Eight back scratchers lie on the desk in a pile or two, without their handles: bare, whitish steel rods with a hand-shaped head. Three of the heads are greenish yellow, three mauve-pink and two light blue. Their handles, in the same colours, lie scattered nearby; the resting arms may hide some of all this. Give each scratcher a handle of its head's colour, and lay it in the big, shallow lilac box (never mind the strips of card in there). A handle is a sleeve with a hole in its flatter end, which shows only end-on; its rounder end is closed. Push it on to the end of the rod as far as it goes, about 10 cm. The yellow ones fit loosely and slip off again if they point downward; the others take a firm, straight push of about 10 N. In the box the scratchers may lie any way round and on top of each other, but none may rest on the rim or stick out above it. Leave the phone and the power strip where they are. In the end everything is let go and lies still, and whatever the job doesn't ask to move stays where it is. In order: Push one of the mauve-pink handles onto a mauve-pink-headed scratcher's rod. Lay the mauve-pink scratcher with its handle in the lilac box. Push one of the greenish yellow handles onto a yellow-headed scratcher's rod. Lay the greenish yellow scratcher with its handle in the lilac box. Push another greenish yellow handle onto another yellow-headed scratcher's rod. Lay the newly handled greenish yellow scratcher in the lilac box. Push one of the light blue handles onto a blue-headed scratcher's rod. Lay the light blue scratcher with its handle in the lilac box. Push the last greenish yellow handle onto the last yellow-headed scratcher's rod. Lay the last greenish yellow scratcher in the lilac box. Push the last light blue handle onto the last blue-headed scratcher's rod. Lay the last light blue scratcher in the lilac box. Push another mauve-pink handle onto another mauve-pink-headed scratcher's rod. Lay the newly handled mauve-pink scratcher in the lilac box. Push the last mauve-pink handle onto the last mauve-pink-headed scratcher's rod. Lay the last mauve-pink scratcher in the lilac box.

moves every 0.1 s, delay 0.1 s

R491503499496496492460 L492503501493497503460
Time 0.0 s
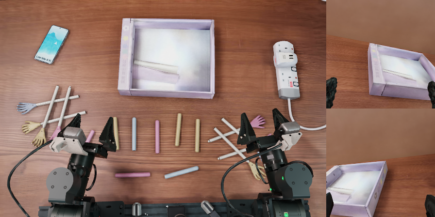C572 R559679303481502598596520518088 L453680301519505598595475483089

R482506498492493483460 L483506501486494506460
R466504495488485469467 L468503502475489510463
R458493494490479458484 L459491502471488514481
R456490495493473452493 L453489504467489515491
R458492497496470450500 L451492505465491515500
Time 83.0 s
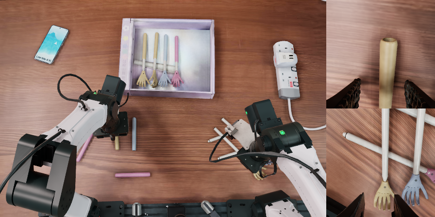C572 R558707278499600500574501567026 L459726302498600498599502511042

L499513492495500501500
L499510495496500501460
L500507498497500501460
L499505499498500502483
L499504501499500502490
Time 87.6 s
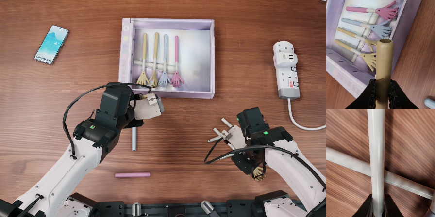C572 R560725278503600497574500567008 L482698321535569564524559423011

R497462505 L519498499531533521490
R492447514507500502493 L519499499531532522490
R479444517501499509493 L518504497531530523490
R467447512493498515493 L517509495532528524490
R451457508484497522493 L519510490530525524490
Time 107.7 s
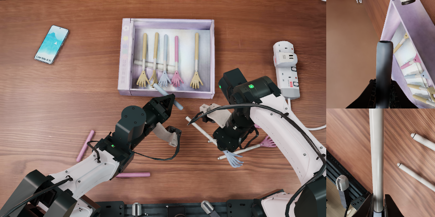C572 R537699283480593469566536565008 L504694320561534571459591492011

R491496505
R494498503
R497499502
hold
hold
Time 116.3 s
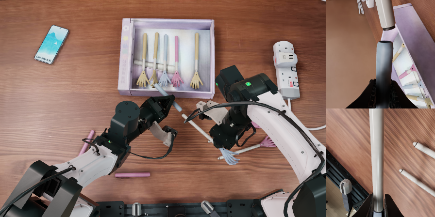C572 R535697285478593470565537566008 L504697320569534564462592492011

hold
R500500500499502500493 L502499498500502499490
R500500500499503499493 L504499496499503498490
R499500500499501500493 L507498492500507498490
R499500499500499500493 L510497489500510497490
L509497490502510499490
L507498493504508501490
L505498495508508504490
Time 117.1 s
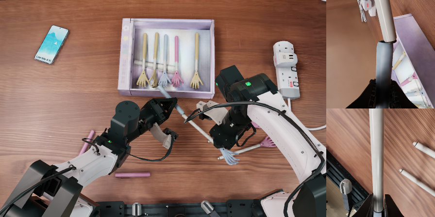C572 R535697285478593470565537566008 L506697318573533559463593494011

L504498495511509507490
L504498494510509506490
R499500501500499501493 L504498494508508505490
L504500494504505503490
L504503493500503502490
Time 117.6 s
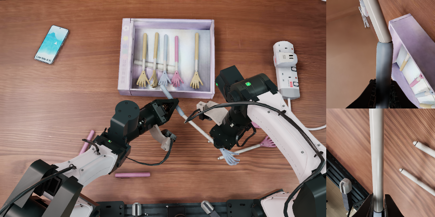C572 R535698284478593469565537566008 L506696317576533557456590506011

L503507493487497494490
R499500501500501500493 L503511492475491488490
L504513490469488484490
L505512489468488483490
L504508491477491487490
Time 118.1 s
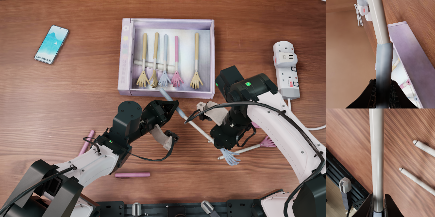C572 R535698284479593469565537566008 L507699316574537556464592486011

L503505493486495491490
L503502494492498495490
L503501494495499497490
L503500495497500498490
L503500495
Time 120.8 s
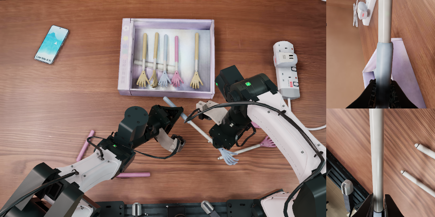C572 R534697285476592469565538565008 L510700311575539553474592470011

R468481524509502518493 L546495425490538491490
R467480525509502519493 L550495419490540491490
R467480525510501519493 L555494414490540491490
R467481525510501519492 L557494411491539492490
R467481526510501519493 L560493407491539492490
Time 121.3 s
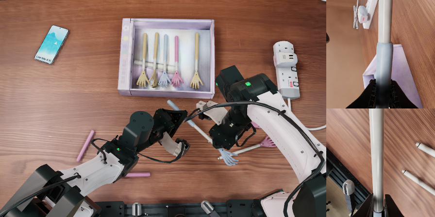C572 R534697284476592469566539564009 L514700308575539553474592470011

R467480525510500519492 L561492406490539492490
R468481525511500518492 L558493408490538492490
R468481526511500518492 L557492409490537492490
R468481526511500518493 L552493415489537493490
R469481526511500518492 L546494422490536493490
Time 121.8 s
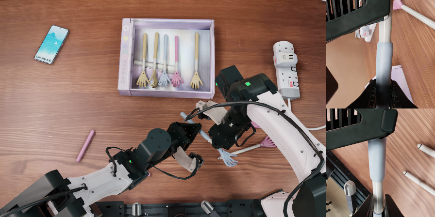C572 R534697284476592468565540565009 L523699299576538552473592472011

R469482525510502517493 L543494429491536493490
R470483523509503517493 L541494434491535493490
R479488517506504511493 L531497454493525496490
R488493510503503506493 L520500474496514498490
R495496505501503502493 L510502489498505500490
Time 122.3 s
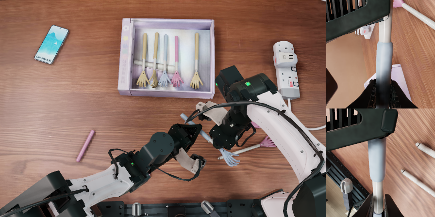C572 R534697284477592469564539567008 L523699298575538554474592471011

R503500499499503498493 L499504505499496502490
R502500500499503498493 L499504504499497502490
R502500500499503498493 L500503503
R502500500500503498493 L500503503
R502500500500503498493 L500503503
R502500500499503498493 L500503503
R502500500499503498493 L500503503
R502500500500503498493 L500503503
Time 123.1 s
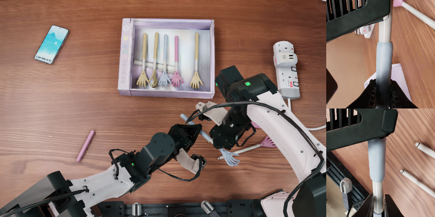C572 R534698284477592469563539567008 L523699298574539555474592471011

R501499500500503499493 L500502503
R501499500500503499493 L500502502
L500502502
L500502502
L500502502500499500523
L500502501500499500523
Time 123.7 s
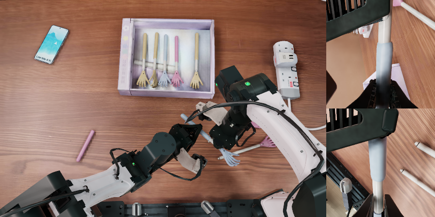C572 R535698284478592469565538566008 L523699298574540555473591470014

L499501501500499500517
L499497502
R501499500501497501493 L499496501
R501499500501496501493 L500497501
R500500500501497501493 L500497501
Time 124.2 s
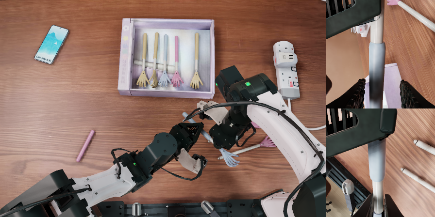C572 R535698284478592469568538563008 L523701298573541555472591469033

L500497501
R497500513502502499493 L491493497
R494500526503507498493 L483490493
R489501551505515496493 L463488488495495500500
R487504568504522493493 L446492487489489503500
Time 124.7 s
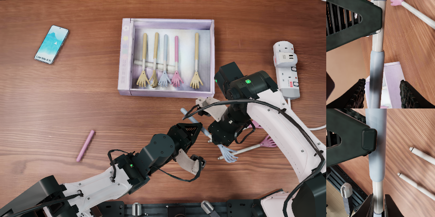C572 R533696289476593473568536564008 L520698297572541556473591469033

R487506577504528492493 L432495492477475502500
R488507579505530492493 L427496498469463501500
R489507579505532493493 L427494506465453498500
R489508579504533493493 L432482512468447494500
R490509579504534494493 L433482512470444492500
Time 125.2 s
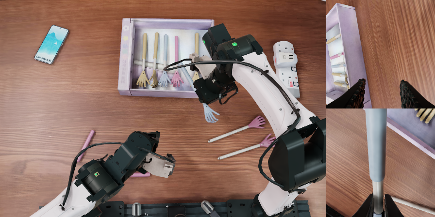C572 R524696321474596491585527544008 L489701291541574554482564426033

R490510580504534495493 L433487509470443492500
R491515579505536497493 L434491507471443492500
R492520577505537498493 L436494505471444492500
R498535553498528496493 L438496503471445492500
R503546532492519494493 L439497503472445492500
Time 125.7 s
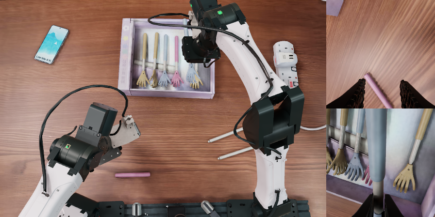C572 R517697352475596510596524512008 L457698292503595531551526418033

R507555512489511492493 L447505503475450492500
R508558505489508492493 L454512503478455493500
R507549504493505494493 L473528502487472495500
R506540507496504495493 L488539502495486496500
R505527507498504496493 L499530498498496497500
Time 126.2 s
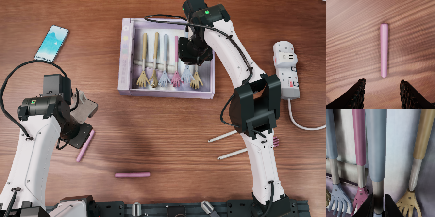C572 R516714357480598502598520500008 L437703293498600502591503458033

R506521504498504496493 L502520489495499497500
R506517504499503497493 L503510493497499497500
R506514504499503497493 L502508495497499498500
R507514502499503496493 L502507495497499498500
R507515502498503496493 L502507495497500498500
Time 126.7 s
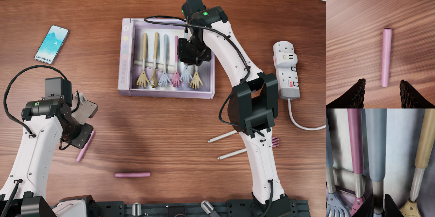C572 R516716358480598502598520499008 L436708293498600501592502460033

R506514501498503497493 L502506495
R505511501498502498493 L501504497
R503504501 L501502499
hold
hold
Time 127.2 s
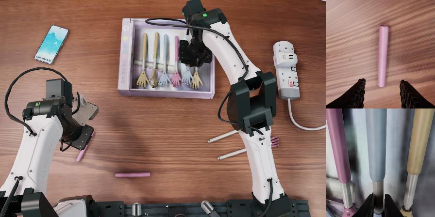C572 R518720358483599501598517496008 L437710292500600499592499461033

hold
hold
hold
hold
hold
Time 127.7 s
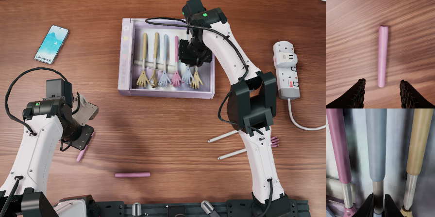C572 R518720358483599501598517496008 L437710292500600498592499461033

hold
R499501499500500500516 L500512502500501500509
R500501499500500500516 L500524504500502500509
R500497499500500500512 L501533497498502500500
R501493499 L501535492496502499500
R504475491 L501528491496501499500
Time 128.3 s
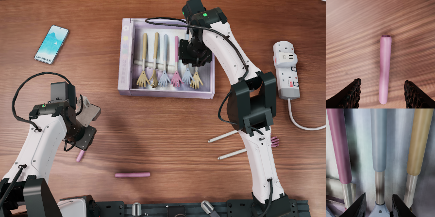C572 R518719358483599501598517496023 L437718293500600499592500460042

R507458484 L501522493497501499500
R514447474503493500500 L501517494498500500500
R519438467507487500500 L501515494497500500500
R528454460509470498500 L500510494497500500500
R535475458510457496500 L501509493497500500500
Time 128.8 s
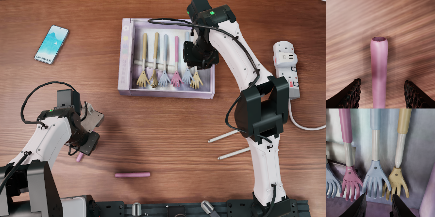C572 R522707349484599499599516503023 L437726291501600496591498459042

R540495455509446494500 L501509493497500500500
R542504453508441493500 L501509493496500500500
R541503452508438493500 L500507495498500500460
R540500452508436494500 L500504499499500500460
R540499453507435494500 L503503497499500498483
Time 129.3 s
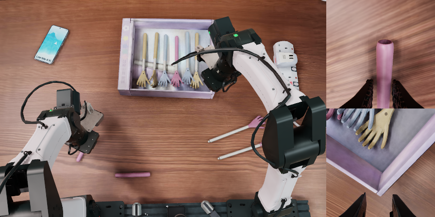C572 R537707331490599499579509561023 L436726292499600498591500459015

R540501453506435494500 L503501499499500498490
R540503453505435494500 L503501499499500498490
R540504452503435495500 L503501499499500498490
R539505452502434495500 L503483500
R538506453501434495500 L502465501500500498490
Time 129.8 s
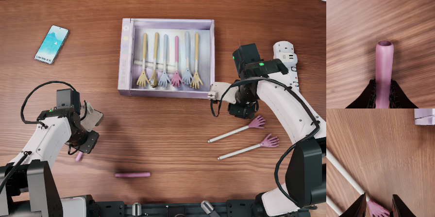C572 R553709312496600498515503599023 L437726291499600497591499459011

R525504467501451497500 L501447509504500499490
R513502482501469498500 L498436522510500501490
R505502491501483499500 L498453520510500501490
R503502491500491500500 L499473515507500501490
R502502491500495500500 L500486509504500500490
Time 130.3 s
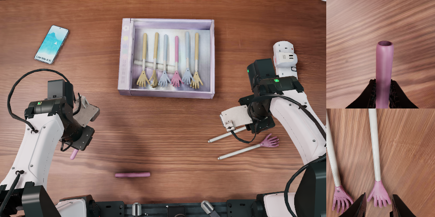C572 R561709304500600498469502595023 L437712291501600496591498459011

R502502492500497500500 L500488508504500500490
R501501494 L500488509504500500490
R501500497 L500488508504500500490
R501500498 L500490507504500500490
L500493504
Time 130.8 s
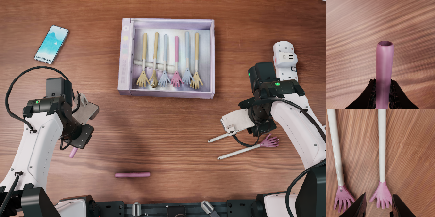C572 R561710302500600498466502594023 L437710293501600498591498459011

L500496502
L500498501
hold
hold
R502515504500500499510 L506498504504506501490
R503529507500500498510 L512496508508512500490
